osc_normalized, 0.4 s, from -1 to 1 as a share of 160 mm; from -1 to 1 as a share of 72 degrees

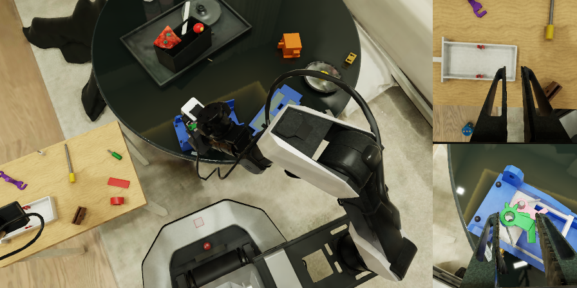R 441 -90 91, 69 34 -64, 44 -90 1, 31. L 389 355 154, 58 4 -81, 5 -100 -1, 15. Camera 157 -33 742, 31 -13 -94, -39 -92 0

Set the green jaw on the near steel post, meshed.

[0.013, -0.034, 0.016, -0.044, 0.098, 0.015, 0.62, 0.000, 0.000, 0.000, 0.000, 0.000, 0.000, 0.71]
